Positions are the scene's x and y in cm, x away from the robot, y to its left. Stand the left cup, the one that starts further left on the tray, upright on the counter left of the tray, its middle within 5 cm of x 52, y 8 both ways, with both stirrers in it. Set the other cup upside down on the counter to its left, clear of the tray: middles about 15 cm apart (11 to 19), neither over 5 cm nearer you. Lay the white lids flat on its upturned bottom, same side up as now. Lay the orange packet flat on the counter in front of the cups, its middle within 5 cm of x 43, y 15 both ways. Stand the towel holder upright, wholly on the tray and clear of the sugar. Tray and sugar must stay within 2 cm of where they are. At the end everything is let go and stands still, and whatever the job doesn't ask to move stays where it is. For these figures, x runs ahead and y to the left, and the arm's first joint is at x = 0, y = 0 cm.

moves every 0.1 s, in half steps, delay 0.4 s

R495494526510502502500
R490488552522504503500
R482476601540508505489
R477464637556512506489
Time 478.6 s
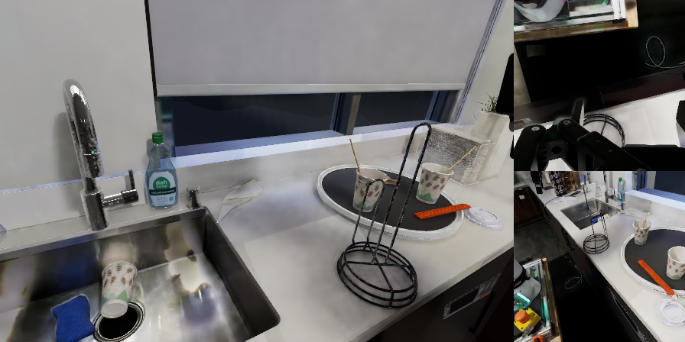C524 R579525316504597475403498477088e649459239

R472454659566514506478
R470448667570516505487
R475450643560514504488
R480458621550512504500
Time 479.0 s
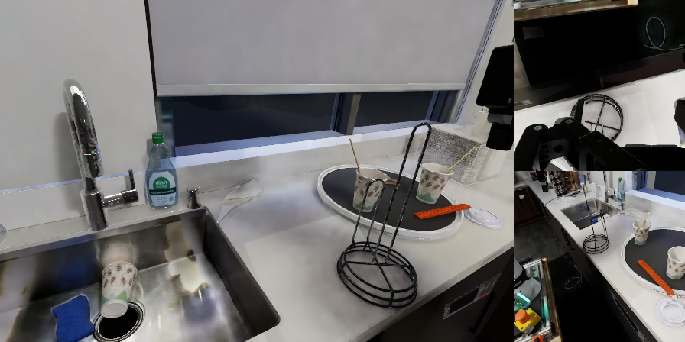C524 R576523328499600491402497479076e648459238

R489474576532510501500
R498488542516506499500
R501496520508504498500
R502498512504504498500
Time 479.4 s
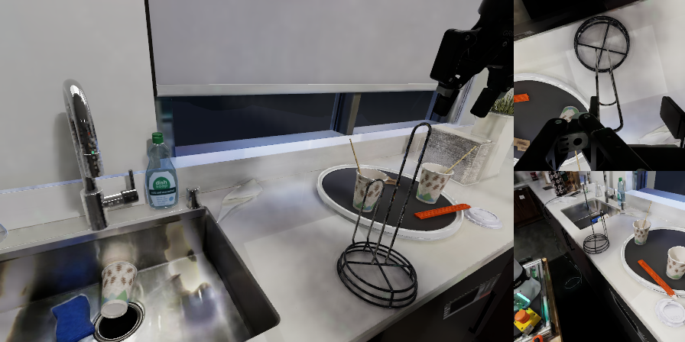C524 R571516350495597524401499484063e645459237

R504498510
R504500508
R504500508
R502500506
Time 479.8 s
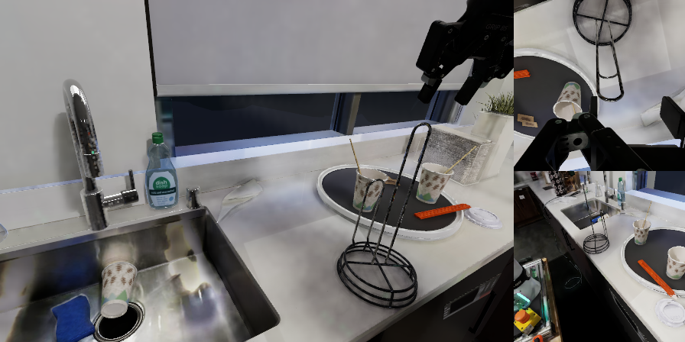C524 R570515355495596529401499486063e643459237

hold
hold
hold
hold
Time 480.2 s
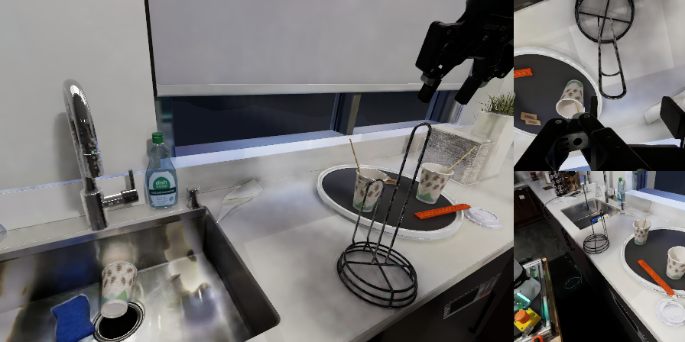C524 R571515356496595530401500487063e643459237

R507526514500498500500
R513552528500496500500
R513578534
R509594534
R505588528
R503580524
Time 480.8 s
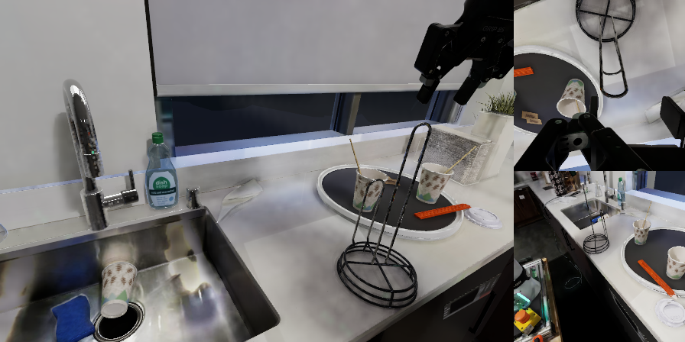C524 R571517357496595531401500488063e642458238

R503560518
R502546512
R502530508500496500495
R502518504502496500495
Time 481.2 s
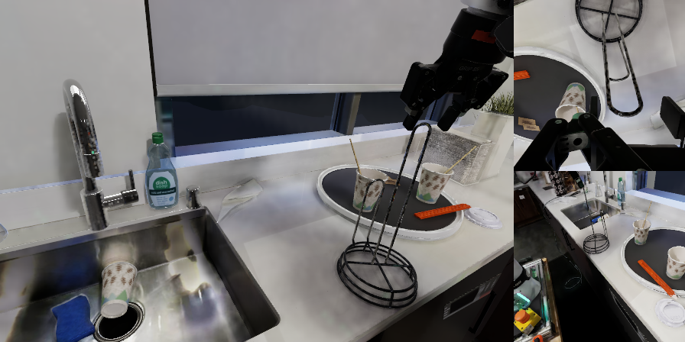C524 R572530362496595531401500488063e640456242

R504508500502496498489
R504504498500496498493
R504502498500496498488
R504502498500496500494
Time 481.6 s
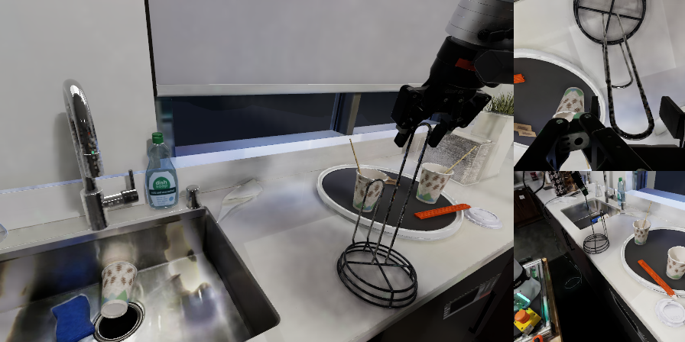C524 R571536364496595530401499487058e639455245

R506500498500496500471
R506500498500496500477
R504498498500498500460
R504498498500498500462
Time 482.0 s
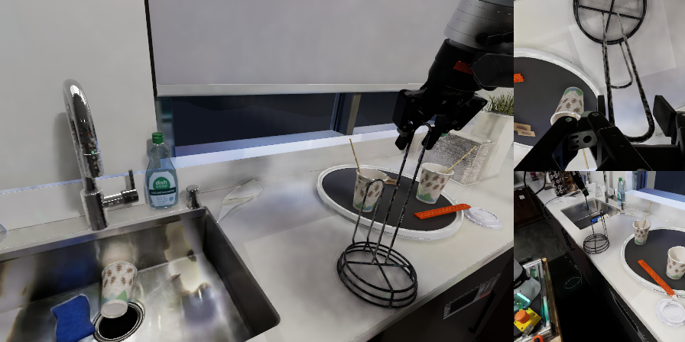C524 R571536364496595531401500487046e639455245

R504486498500498500462
R504472498500498500462
R504458498
R504442498
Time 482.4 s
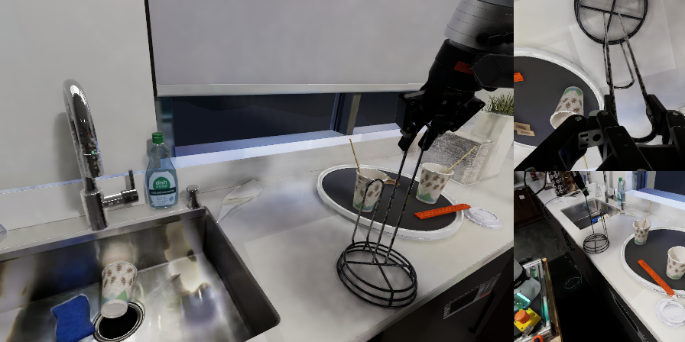C524 R571536365496595531401500486038e639455245

R502444496
R502452498
R500464498
R500472498
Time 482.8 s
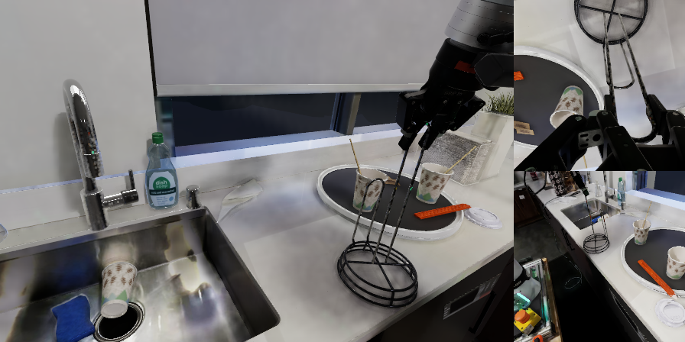C524 R572535365496595531401501485038e639456245

R500474498
R500474498
R500476500
R498482498
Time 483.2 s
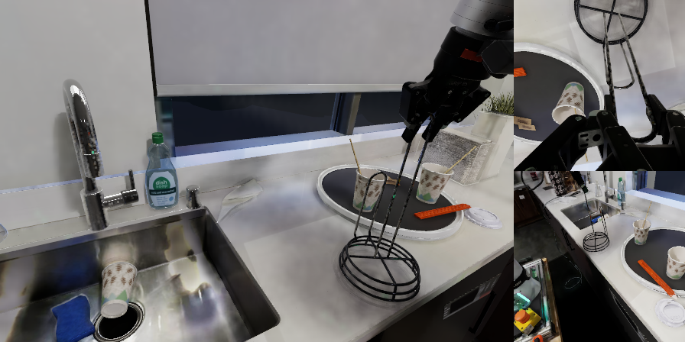C524 R572532364496595532401501485038e640456244

R498492498
R496500496
R496504496
R496504498
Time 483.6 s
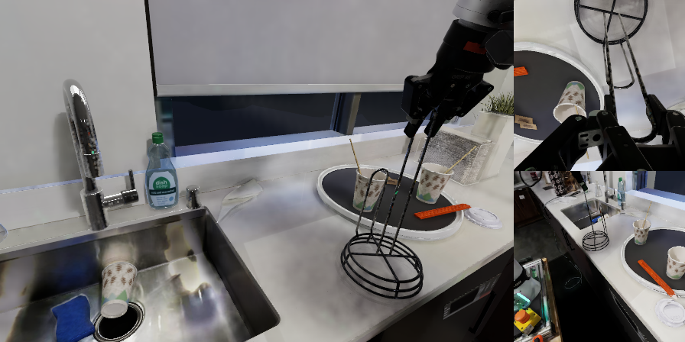C524 R572529365496595531401501485038e640456244

R496504498
R496504498
R496504498
R498504498
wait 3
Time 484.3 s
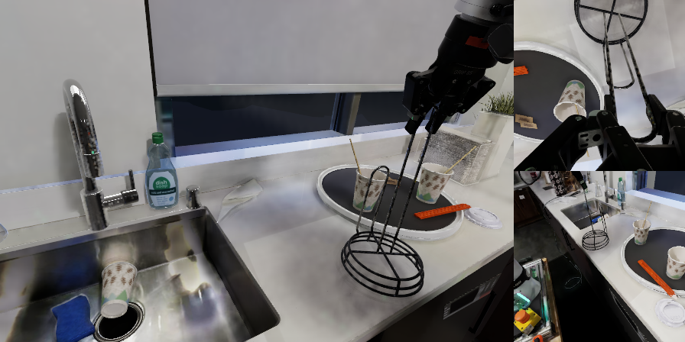C524 R572529364496595531401500485038e640456244

hold
R508490508
R519476515
R541438535
R560404552
R577374569
R587360581
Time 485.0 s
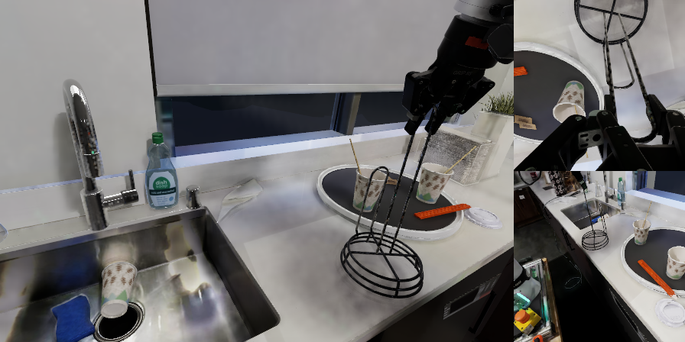C524 R573528365495595530401500485038e640456244

R591366593
R590378603502502494490
R586400617500502494490
R585414631500502492490
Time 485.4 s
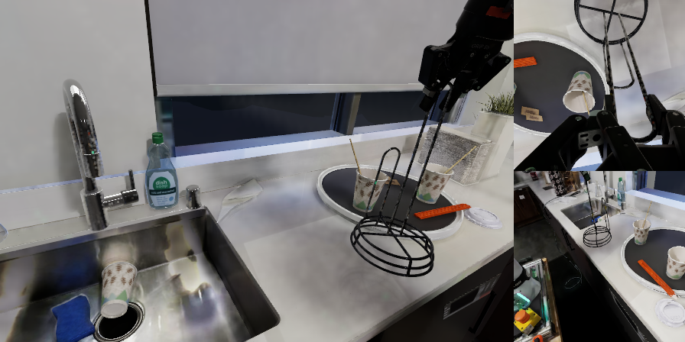C524 R582514372493595530401498485038e641455246

R583432647500502492490
R584444657500502492490
R582456667498502494490
R580464671498502494490
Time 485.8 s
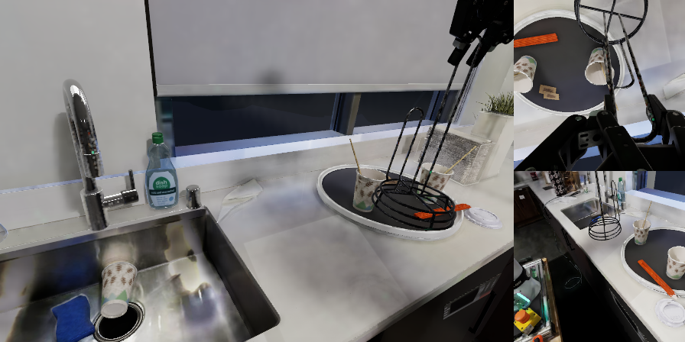C524 R596498385492595531401497485038e640454253

R566472676498500494490
R553478676
R531486677
R515494678
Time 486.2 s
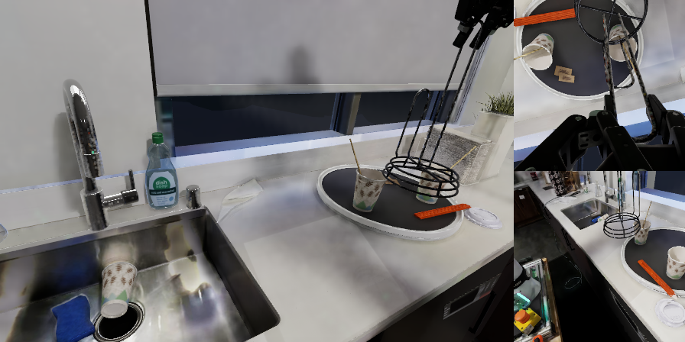C524 R609492406493595531401498485038e638452270

R496502676
R484510677
R472522665
R468530653
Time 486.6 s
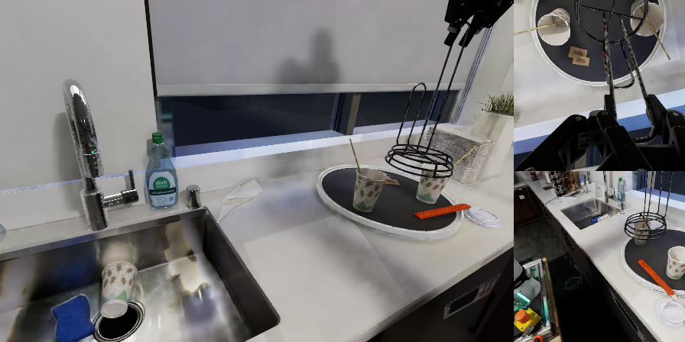C524 R616491425495595530401500485038e636454289

R461540630
R454548610
R447556584
R444564566504504502490
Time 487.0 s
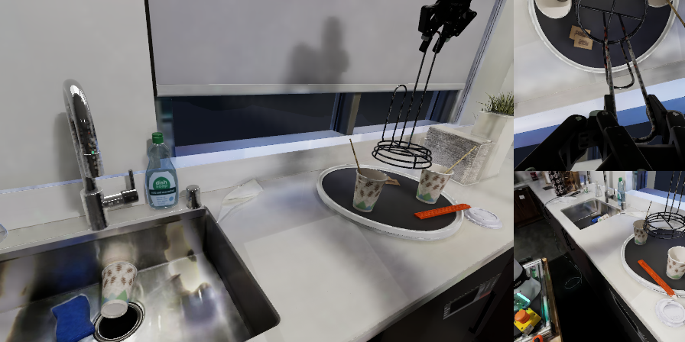C524 R613497449496596529401500485038e632465314

R444566548504506502490
R447564538506508502490
R455558524508508502490
R464556511508508502490
